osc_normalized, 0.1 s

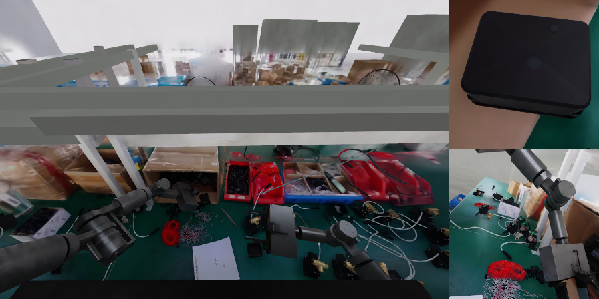R 322 -89 269, 12 99 9, 94 -14 32, 74. L 578 135 41, 34 -61 -71, -88 -48 -1, 81. Base. Camera 71 -2 801, 78 0 -62, 0 -100 0

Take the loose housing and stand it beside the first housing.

[0.000, 0.000, 0.000, 0.000, 0.000, 0.000, -0.81, 0.004, -0.011, 0.003, 0.000, 0.000, 0.000, -1.00, 0.000, 0.000, 0.000]
